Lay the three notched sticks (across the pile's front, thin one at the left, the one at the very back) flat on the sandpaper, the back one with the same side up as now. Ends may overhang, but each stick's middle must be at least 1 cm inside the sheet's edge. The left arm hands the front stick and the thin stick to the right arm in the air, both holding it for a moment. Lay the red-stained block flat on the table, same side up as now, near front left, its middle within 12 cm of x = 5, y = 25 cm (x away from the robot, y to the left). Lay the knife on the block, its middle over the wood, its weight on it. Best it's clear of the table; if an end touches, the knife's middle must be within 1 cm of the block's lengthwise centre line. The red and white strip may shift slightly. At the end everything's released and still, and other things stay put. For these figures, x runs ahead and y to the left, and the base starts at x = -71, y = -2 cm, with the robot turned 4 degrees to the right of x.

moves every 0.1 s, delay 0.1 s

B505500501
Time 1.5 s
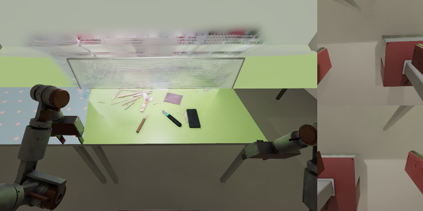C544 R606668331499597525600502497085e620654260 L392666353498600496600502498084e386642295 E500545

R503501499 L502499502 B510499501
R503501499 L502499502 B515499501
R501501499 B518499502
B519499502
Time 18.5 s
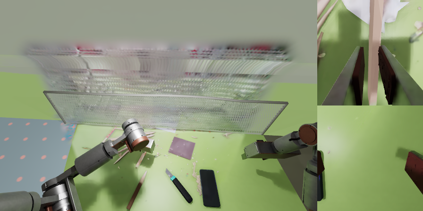C545 R609667330499597525600501500085e625653258 L479693351506598519595501468011e414643288 E500545

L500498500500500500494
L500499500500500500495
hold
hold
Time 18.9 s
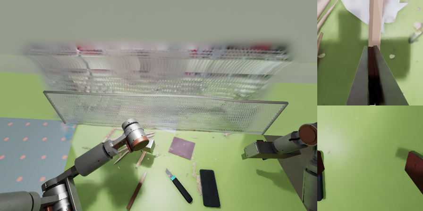C545 R609667330499597525600501500085e625653258 L479693351506598519595501468000e414643288 E500545

hold
L501502499498501501536
L501504498496502501536
L501505497493504502521
L501507496492505503500
L502507499496503501500
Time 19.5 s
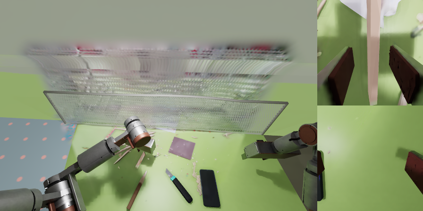C545 R609667330499597525600501500085e625653258 L479696350503599510593501463036e416641290 E500545

L501507500
L500509500
L500509500e496499502
L500507500e496499503
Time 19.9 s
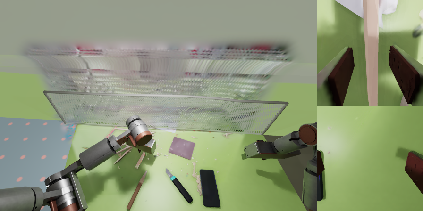C545 R609667330499597525600501500085e625653258 L479699350504599509592500462036e416641291 E500545

L500507500
L500506500
L500504500
L500503500
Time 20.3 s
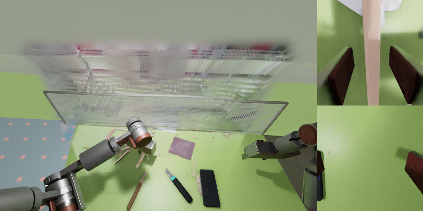C545 R609667330499597525600501500085e625653258 L479701350504599509592500462036e415641292 E500545

L500502500
hold
hold
L500500500500500500493
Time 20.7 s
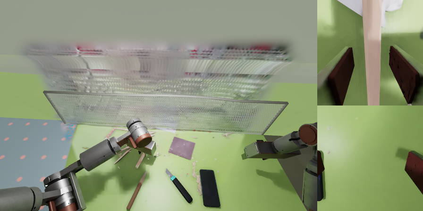C545 R609667330499597525600501500085e625653258 L479701351504599509592500462036e415641292 E500545

L500500500500500500493
L500500500500500500487
L500500500500500500487
L500500500500500500487
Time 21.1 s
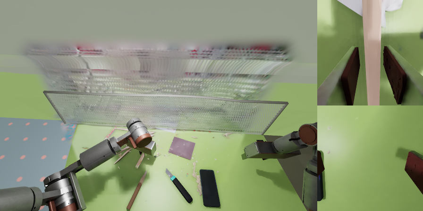C545 R609667330499597525600501500085e625653258 L479701351504599509592500462022e415641292 E500545

L500500500500500500489
L500500500500500500491
L500500500500500500492
L500500500500500500495
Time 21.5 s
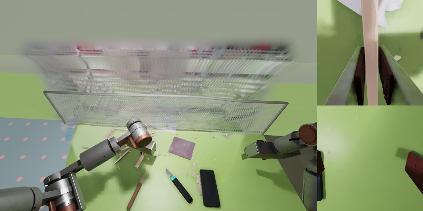C545 R609667330499597525600501500085e625653258 L479701351504599509592500462012e415641292 E500545

L500500499500500500495
L500496500
L500492500
L500489500
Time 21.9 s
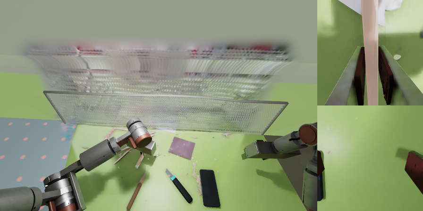C545 R609667330499597525600501500085e625653258 L479700350504600509592500462012e415641292 E500545

L500487500
L500490500
L500490500
L500487500
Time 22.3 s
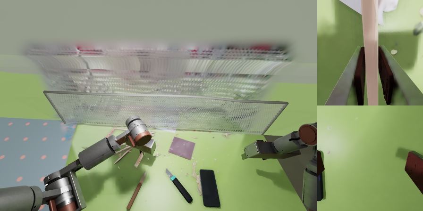C545 R609667330499597525600501500085e625653258 L479696350503600509592500462012e416640293 E500545

L501489500
L501489501
L500487500
L500490500
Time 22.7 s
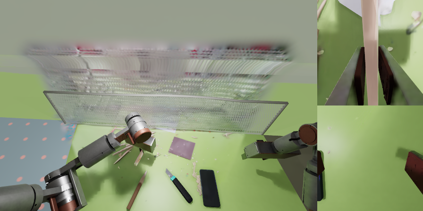C545 R609667330499597525600501500085e625653258 L479692350503600509592500462012e416639294 E500545

L500496500
hold
hold
hold
L496500497498503499490
